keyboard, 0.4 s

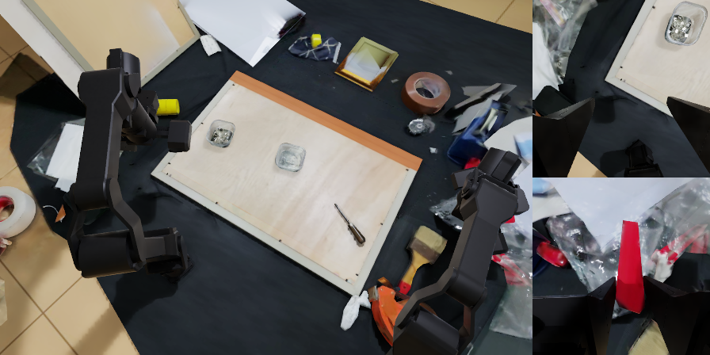R 490 745 248, 55 83 9, 7 6 -100, 29. L -249 656 378, -1 99 13, 100 2 -3, 86. Camera 822, 0 91 42, 100 0 0

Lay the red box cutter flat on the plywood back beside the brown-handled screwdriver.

R> a23 r9 w7 q4 x5
